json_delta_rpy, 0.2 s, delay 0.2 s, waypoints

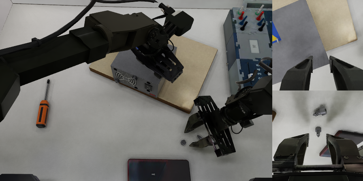R 194 -133 47, -13 48 -87, -96 -27 0, 33. L 346 -38 155, 20 -18 -96, -74 -67 -2, 27. Camera 22 -6 677, 44 4 -89, 2 -100 -4

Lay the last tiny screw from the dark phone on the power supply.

{"right": {"position": {"x": 0.6, "y": 0.4, "z": 0.2}, "rotation": {"roll": 0.1, "pitch": -0.3, "yaw": 0.4}, "grip": 0.44}, "left": {"position": {"x": -53.2, "y": -14.2, "z": -14.0}, "rotation": {"roll": 1.9, "pitch": 1.5, "yaw": -5.3}, "grip": 0.40}}
